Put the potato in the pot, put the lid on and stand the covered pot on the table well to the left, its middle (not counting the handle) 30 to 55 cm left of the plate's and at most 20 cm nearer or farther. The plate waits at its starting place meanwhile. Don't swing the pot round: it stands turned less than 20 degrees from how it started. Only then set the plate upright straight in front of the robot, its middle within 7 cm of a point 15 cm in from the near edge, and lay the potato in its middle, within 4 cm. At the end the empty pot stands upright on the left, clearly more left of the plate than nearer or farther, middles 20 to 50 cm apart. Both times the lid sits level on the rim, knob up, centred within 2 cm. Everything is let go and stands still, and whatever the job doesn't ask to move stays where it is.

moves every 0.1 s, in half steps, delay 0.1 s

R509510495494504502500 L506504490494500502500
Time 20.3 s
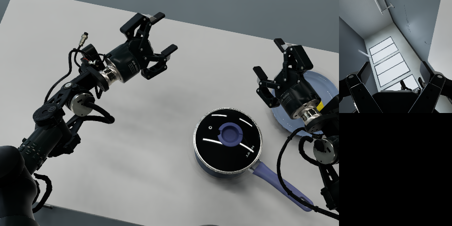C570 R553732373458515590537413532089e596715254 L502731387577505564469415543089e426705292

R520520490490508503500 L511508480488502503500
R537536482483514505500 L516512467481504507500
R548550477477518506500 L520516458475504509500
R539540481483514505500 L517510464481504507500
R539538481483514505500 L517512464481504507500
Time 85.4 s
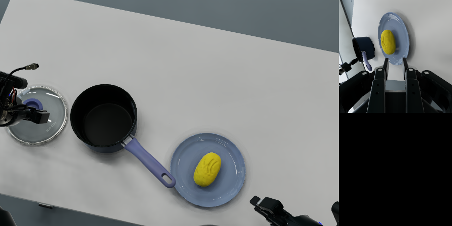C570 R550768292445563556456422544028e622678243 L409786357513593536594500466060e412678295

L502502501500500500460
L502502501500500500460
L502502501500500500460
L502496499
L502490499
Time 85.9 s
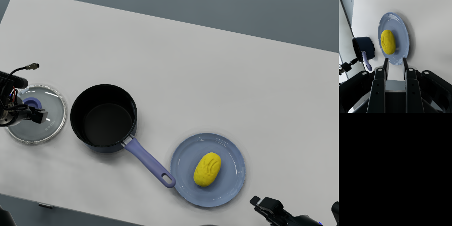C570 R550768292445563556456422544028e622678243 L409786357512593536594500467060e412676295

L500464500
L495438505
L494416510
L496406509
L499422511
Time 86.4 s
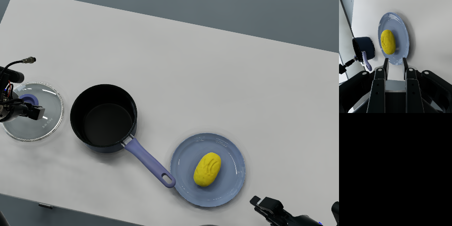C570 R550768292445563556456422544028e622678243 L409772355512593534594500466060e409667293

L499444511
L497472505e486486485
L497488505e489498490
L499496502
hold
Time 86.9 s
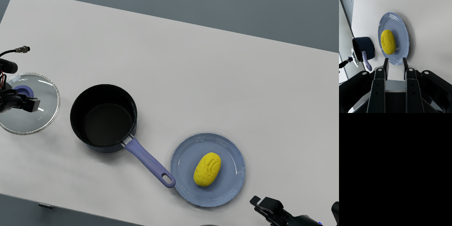C570 R550768292445563556456422544028e622678243 L409765356513593535594500466060e407660290

L497498503
L497498503
hold
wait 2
L502484499
L502470499
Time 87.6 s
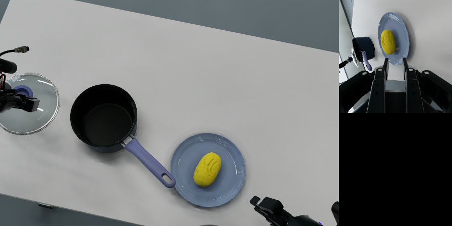C570 R550768292445563556456422544028e622678243 L409764356513593535594500466060e406659289

L525458500
L547456496
L567470495
L571486494
L574494491
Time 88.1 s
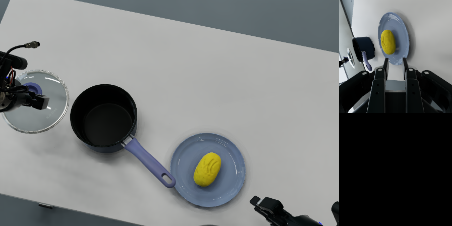C570 R550768292445563556456422544028e622678243 L420757354512593536595501467060e406653288

L577496492
L577498492
L576498490
L576498488
L578498490
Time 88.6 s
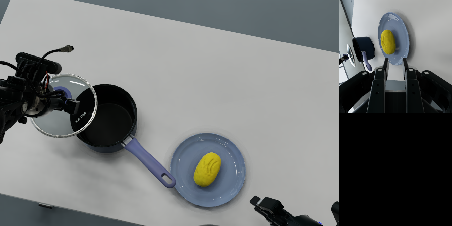C570 R550768292445563556456422544028e622678243 L438757352512593536595500468060e410651290

L576498490
L548498493
L540502494e509506510
L540506496e513510511
L545510490
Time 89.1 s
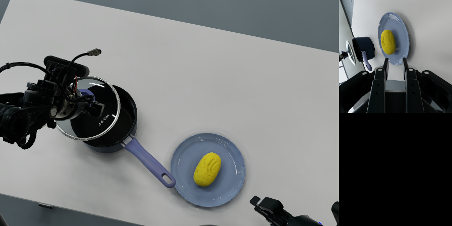C570 R550768292445563556456422544028e622678243 L452757350512592536594500467060e415651293

L535508491
L526506495
L518510497
L510514497
L508516498
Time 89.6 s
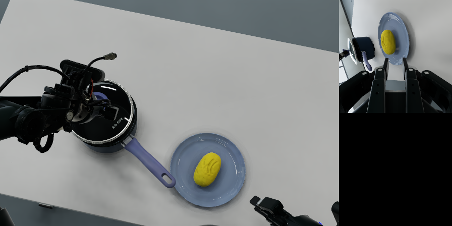C570 R550768292445563556456422544028e622678243 L457759349513593536594500467060e418653296

L508514498
L510514497
L506510498
L502508499
L501508502
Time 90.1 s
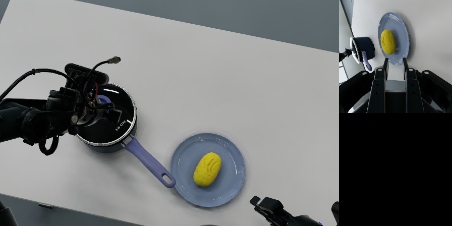C570 R550768292445563556456422544028e622678243 L458762348512593536594500467060e419654297

L502506499
L502504499
hold
hold
L502502499500500500523
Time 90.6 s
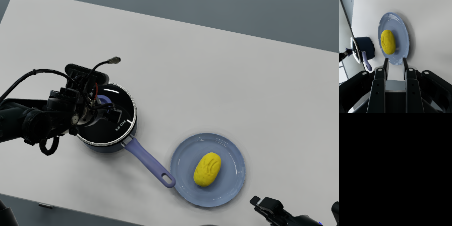C570 R550768292445563556456422544028e622678243 L458763349512592536594500467060e419655297

L502502499500500500523
L499502498500500500520
hold
hold
hold
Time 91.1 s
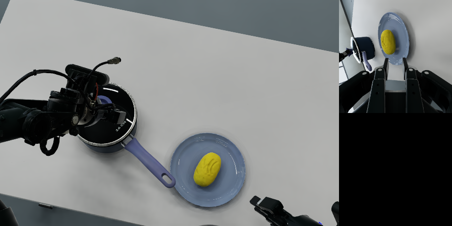C570 R550768292445563556456422544028e622678243 L459763349513592536594500467082e419654297

hold
L499492498
L499484496
L496456493
L493432487
L493410489
L493400489
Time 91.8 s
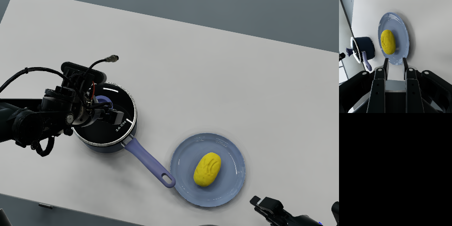C570 R550768292445563556456422544028e622678243 L458751345512593535594500466082e415648292

L496398493
L498402494
L500426500
L501448502
L500474500
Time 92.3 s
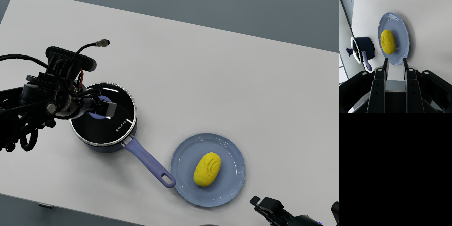C570 R550768292445563556456422544028e622678243 L456732343512593535594500467082e410639283

L502488501e505490495
Le506492498
hold
hold
hold
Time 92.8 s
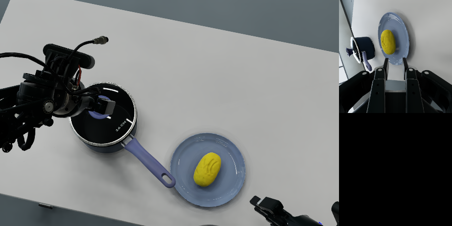C570 R550768292445563556456422544028e622678243 L456731343512592536594500467082e409638282

hold
hold
hold
hold
hold
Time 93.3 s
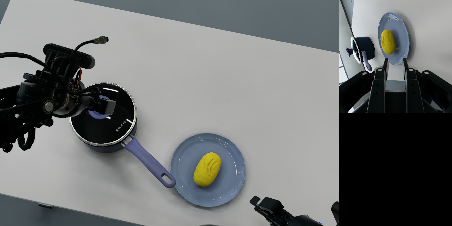C570 R550768292445563556456422544028e622678243 L457730343513592536594500467082e410638282

hold
hold
hold
hold
hold
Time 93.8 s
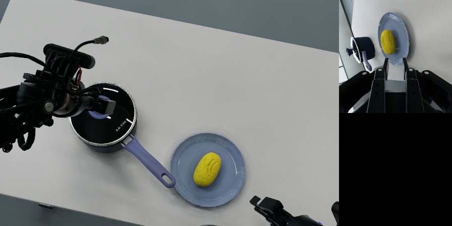C570 R550768292445563556456422544028e622678243 L457730343513592536594500467082e410638282

done
